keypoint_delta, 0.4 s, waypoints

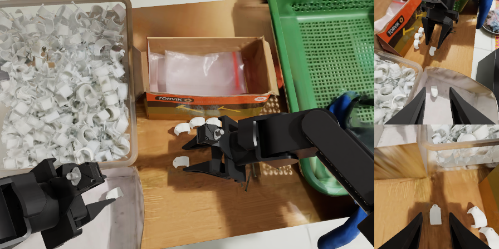R 68 672 149, -79 61 -6, -3 6 100, 37. L -67 570 76, 66 69 30, 41 0 -91, 32. Camera 709, 9 95 30, 100 -9 0

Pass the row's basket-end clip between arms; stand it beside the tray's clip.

R499514497513518509507508500 L500500500502500496498500504
